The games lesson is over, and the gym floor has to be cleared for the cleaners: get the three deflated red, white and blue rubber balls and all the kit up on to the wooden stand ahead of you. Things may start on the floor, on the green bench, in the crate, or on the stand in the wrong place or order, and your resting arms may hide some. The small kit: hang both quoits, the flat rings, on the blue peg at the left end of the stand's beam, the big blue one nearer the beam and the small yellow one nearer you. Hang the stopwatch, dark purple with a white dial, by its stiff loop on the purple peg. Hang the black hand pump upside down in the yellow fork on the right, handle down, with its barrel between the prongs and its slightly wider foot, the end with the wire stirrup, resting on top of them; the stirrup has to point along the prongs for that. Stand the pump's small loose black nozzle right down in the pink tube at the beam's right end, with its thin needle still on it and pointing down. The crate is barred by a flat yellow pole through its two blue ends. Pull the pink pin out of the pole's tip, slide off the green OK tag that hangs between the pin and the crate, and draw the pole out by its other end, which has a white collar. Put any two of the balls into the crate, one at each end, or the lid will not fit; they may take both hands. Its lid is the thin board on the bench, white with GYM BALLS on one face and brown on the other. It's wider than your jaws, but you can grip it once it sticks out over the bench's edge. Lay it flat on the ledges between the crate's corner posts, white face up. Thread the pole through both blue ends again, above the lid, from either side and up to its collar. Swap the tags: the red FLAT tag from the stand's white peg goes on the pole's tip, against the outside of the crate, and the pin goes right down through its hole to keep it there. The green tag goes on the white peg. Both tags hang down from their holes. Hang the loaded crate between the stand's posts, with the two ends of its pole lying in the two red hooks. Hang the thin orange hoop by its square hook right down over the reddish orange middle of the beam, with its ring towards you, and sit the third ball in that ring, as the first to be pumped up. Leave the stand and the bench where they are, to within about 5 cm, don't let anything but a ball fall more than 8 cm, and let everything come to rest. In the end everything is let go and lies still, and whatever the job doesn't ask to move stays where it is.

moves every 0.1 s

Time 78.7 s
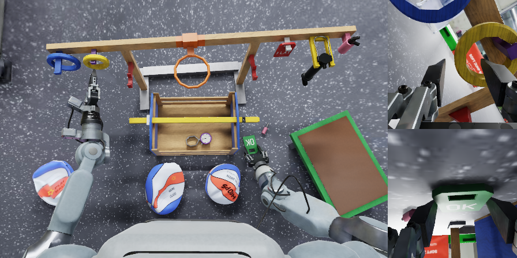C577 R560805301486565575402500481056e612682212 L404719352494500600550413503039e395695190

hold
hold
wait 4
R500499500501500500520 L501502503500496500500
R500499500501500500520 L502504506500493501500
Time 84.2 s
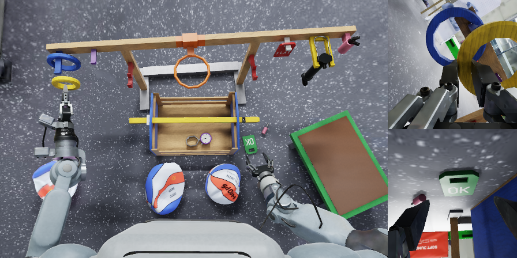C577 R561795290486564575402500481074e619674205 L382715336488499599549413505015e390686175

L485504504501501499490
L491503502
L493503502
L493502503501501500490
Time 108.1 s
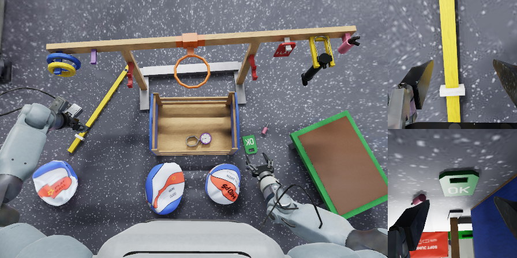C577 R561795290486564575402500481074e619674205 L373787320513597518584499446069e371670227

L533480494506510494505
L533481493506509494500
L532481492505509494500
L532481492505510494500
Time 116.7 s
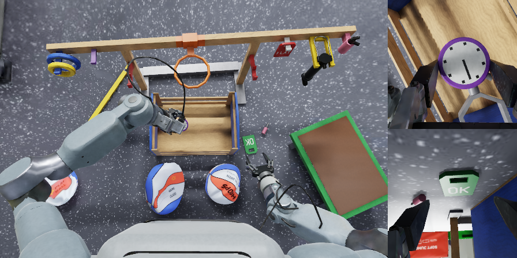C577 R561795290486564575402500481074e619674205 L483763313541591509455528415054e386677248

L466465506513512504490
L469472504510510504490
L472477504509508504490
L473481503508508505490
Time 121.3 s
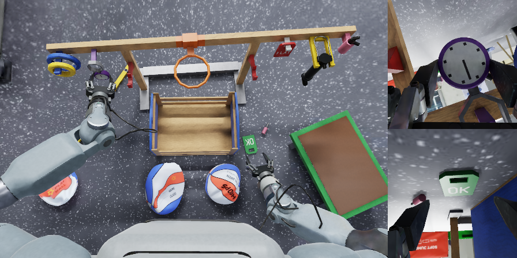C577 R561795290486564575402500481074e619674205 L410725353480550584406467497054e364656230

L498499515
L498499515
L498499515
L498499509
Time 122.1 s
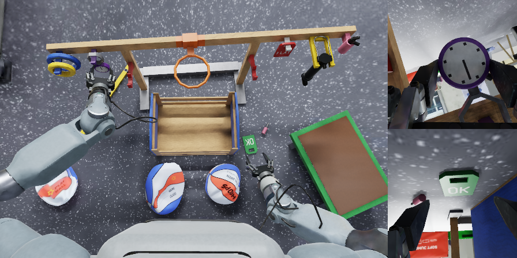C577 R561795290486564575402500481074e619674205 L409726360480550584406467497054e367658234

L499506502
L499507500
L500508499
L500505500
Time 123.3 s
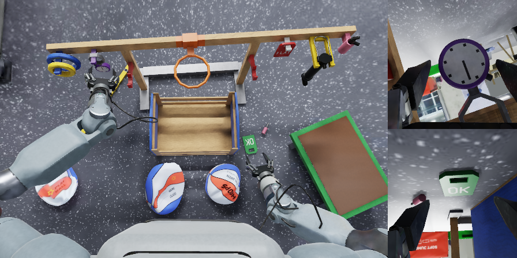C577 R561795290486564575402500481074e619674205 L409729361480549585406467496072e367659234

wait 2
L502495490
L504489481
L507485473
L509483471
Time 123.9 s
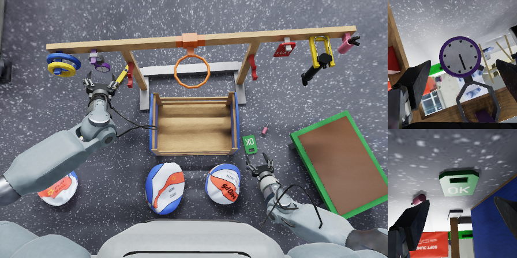C577 R561795290486564575402500481074e619674205 L410725353479549584406467496072e365656231

L509491468497500498529
L508499466494499496529
L506507466492499496520
L505510468491499495505
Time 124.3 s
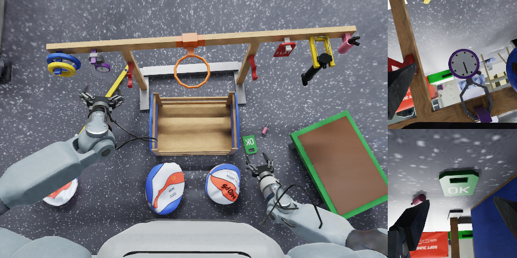C577 R561795290486564575402500481074e619674205 L413726339481558579404472497100e362652226

L504512468491498495500
L503511469491498496500
L505513468491499495500
L505512469492499495500
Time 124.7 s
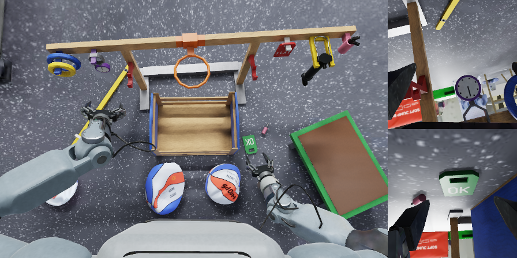C577 R561795290486564575402500481074e619674205 L414732326483570570402479498100e360648222

L507513469492499495500e497496489
L508513469493499495500e497498490
L509513468493499496500
L510513468493499496500
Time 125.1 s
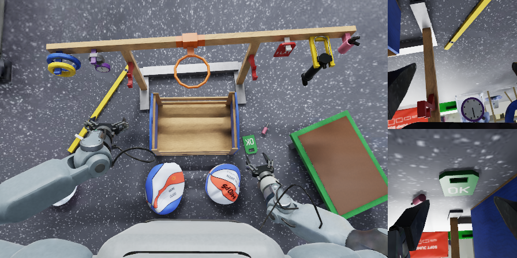C577 R561795290486564575402500481074e619674205 L418738314487577562401485498100e359646218

L511512469494499495500
L511513469494499495500
L513513468494500495500
L514513469494500495500
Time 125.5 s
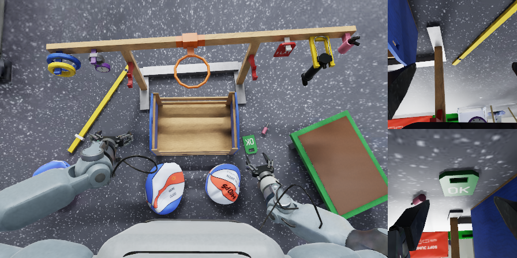C577 R561795290486564575402500481074e619674205 L423744301492583555400493497100e358645216

L513514468494500495500
L513513469495500495500
L513514468495499496500
L513514468494499495500
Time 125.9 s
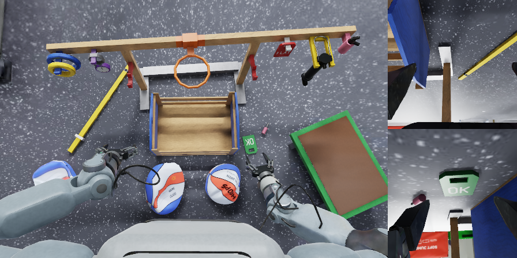C577 R561795290486564575402500481074e619674205 L428750289498587549400499496100e358644215

L514514467494500495500
L512513468495500496500
L514513468494500495500
L513513468494499495500
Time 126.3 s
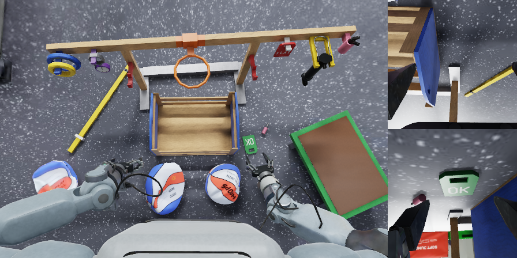C577 R561795290486564575402500481074e619674205 L433755277504591542400506495100e358644213

L512513469494499495500
L513513467494500495500
L512513468494500495500
L512513468494500495500e500502491
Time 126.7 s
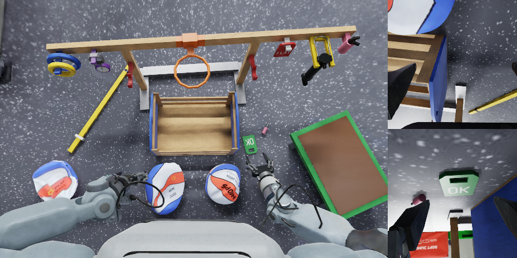C577 R561795290486564575402500481074e619674205 L438760266510593536401513494101e358644212

L510513468494500495500e500502491
L510514469494500494500
L509514469494500494500
L507514468494500495500
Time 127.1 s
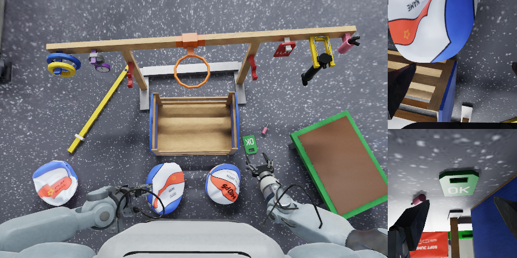C577 R561795290486564575402500481074e619674205 L444766252519594528403522493101e358645209

L507515468494500495500
L507515470494500495500
L504510480496500497500
L504512489498500498500
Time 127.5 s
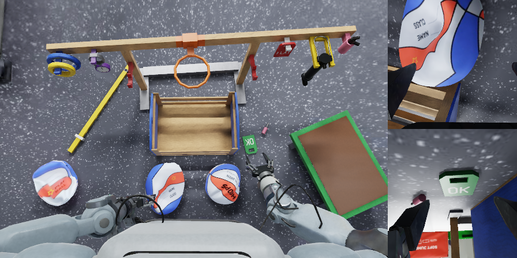C577 R561795290486564575402500481074e619674205 L447771243525594522404528492101e358646208

L505515493498500498500
L504516492
L503512494499500499500
L503510497
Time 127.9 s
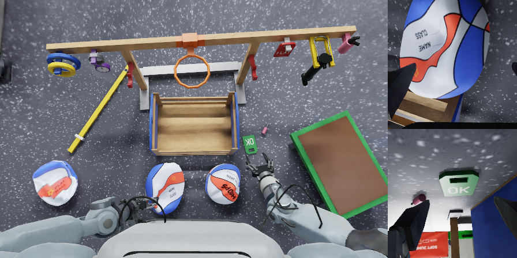C577 R561795290486564575402500481074e619674205 L450776240528594520405530491101e359650208

L501509501
L501508502
L501507502
L501507502
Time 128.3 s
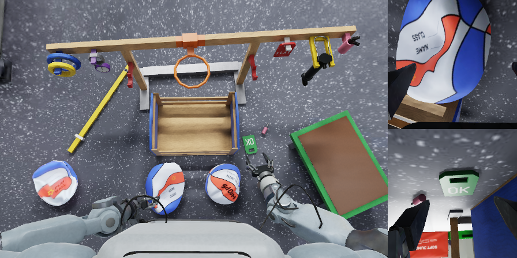C577 R561795290486564575402500481074e619674205 L450779241528594520405530491101e360653208

L502507502
L501505501
L500502501
hold
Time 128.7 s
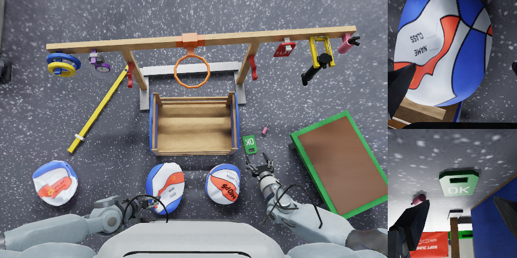C577 R561795290486564575402500481074e619674205 L451781241528594520405530491101e361655208

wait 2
L502507502
L504514503
L504517503500501501500
L503517503
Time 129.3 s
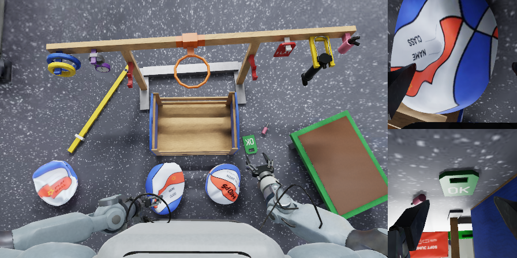C577 R561795290486564575402500481074e619674205 L452785242528594520405530492101e362659208

L503517504
L502518504
L502517504
L502517504
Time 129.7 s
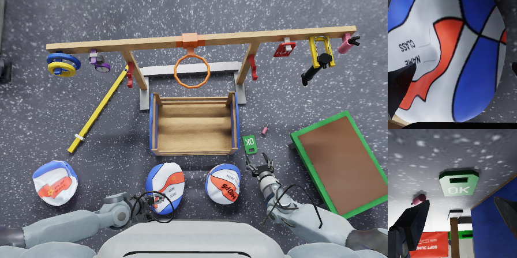C577 R561795290486564575402500481074e619674205 L454793243527594520405529492101e365665208

L501510502500501500460
L499504501500501500460
L499501500500500500463
L499501500500500500474
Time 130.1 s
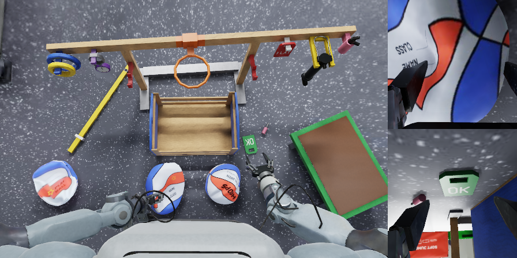C577 R561795290486564575402500481074e619674205 L455794244528594519405530493078e366666209

L499500501500500500476
L499500501500500500476
L499500501500500500477
L499492501
L500483501
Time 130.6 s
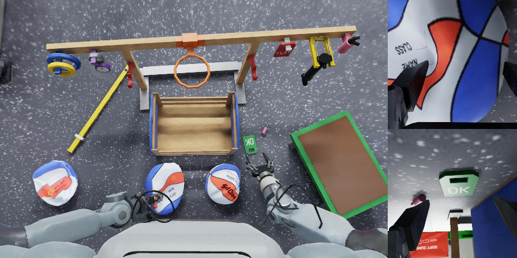C577 R561795290486564575402500481074e619674205 L454793243527594519405529493077e365665209

L501477501
L504474502
L503474502
L504474503
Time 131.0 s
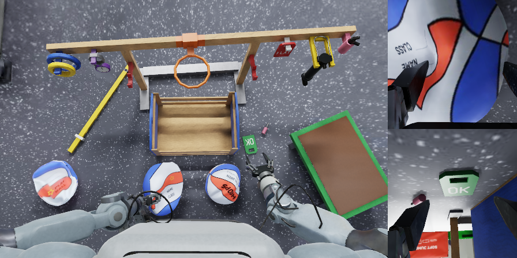C577 R561795290486564575402500481074e619674205 L453785243527594519405529492077e363660209

L504475503
L504476502
L503485502
L504493502
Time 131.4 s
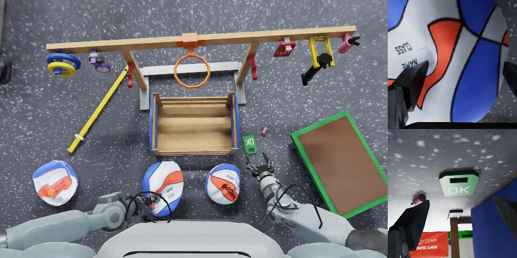C577 R561795290486564575402500481074e619674205 L454778243527594519405529493077e361656209

L502497502
L501497502
L501497502
L501498501
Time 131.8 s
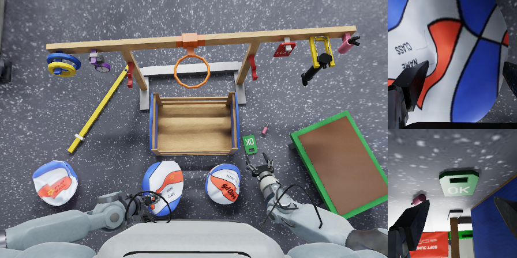C577 R561795290486564575402500481074e619674205 L454777244528594519405529493077e361655209

hold
hold
hold
hold
R502499500499504502516 L508496507
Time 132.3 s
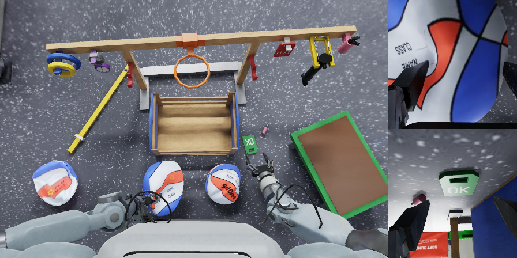C577 R561795290486564575402500481074e619674205 L454777244528594519405530493077e361655209

R503498500498508505516 L515491513
R502495501497512508511 L525486520500500498490
R503494502496515510500 L526485521
R503493502496516511500 L527484523501500498490
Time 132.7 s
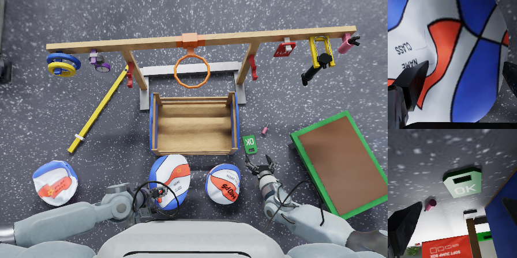C577 R563795289491567574401489498089e619674204 L461773250528594518405530492077e363661211

R504493502497516510500 L527484523501500497490
R504494502497516510500 L527485523
R504494502496516510500e497502487 L526486524500499499490
R503493502496516510500e497502486 L527486525
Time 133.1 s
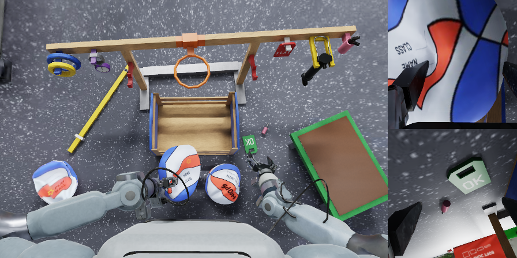C577 R565792290499572570407474526089e619674201 L473766259530594518406532491076e369670216

R504493501497516511500 L526487526501498499490
R504494502497516511500 L524490527501497499490
R504494502496516510500 L523492527501497500490
R504493503497516510500 L521494530501497500490
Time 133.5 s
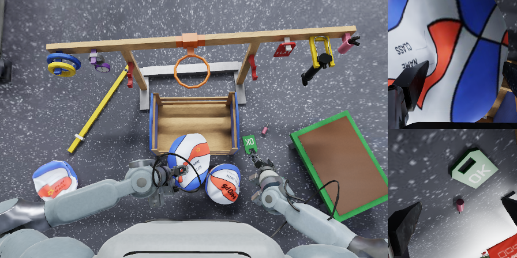C577 R567791290504576564421463549089e618674198 L482762270530593520406533488076e377679223

R503493503497516511500e495504487 L521495530500497500490
R504494502496516510500e493505485 L518498532500496501490e526522514
R504493502496517510500 L519499533501496501490e527521514
R505492502497517511500 L518501532500496501490
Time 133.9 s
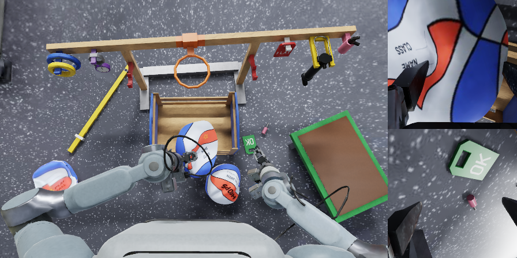C577 R569789290507581558441456568089e616675193 L490761282528594521407532483076e387687229

R507492502497516510500 L517502532500496501490
R513490500496516510500 L516503534501496501490
R516488500496517510500e497498483 L516504533500496501490
R523485499497516509500e498495480 L516504532500496501490
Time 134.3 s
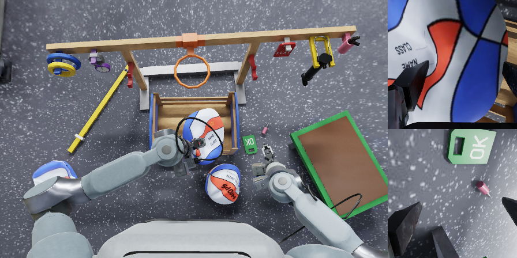C577 R574785290508586551467454583089e616674189 L497762294526594523407531478076e397691237

R523484496497516511500 L516503533500495501490
R529482496497516510500 L516504533500495501490e523501525
R530480497497516509500 L516504533500496501490e523499526
R531480496497516509500 L513513528501497501490
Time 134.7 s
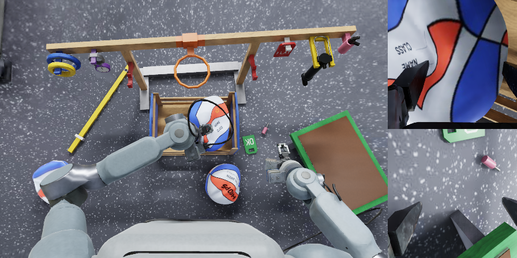C577 R583779288505589544491456589089e618669184 L503763306524594524408530474076e405692245

R531480496496517509500e500489483 L512522522500497501490
R532481496496516509500e498492483 L507533510
R530481497497516510500 L504536505
R533481495497517510500 L503538499
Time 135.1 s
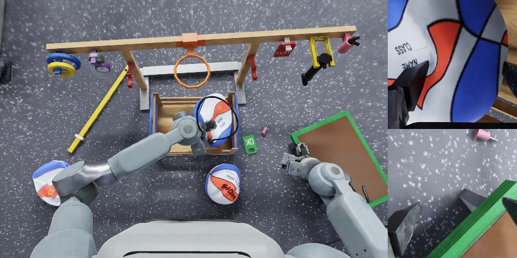C577 R596771286500593537523464591089e618665178 L507775312523594525409530471076e412695247

R534481495496517509500 L505538497
R535484495496516509500 L506534498
R536485497497516509500 L503533498
R539490497497516508500 L500529499
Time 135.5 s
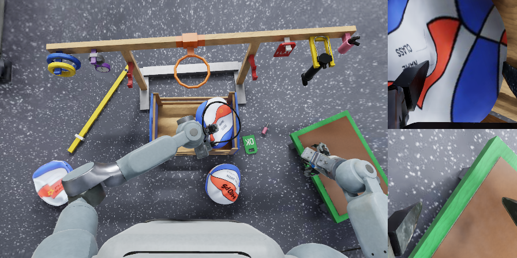C577 R609765284495595532547475584089e618663175 L511787312524594525409531472076e417697247

R540493498497515508500 L497527498
R541496499497514508500 L494517499
R542497501498513507500 L494508501
R541499502498512506500 L498502501e498497505
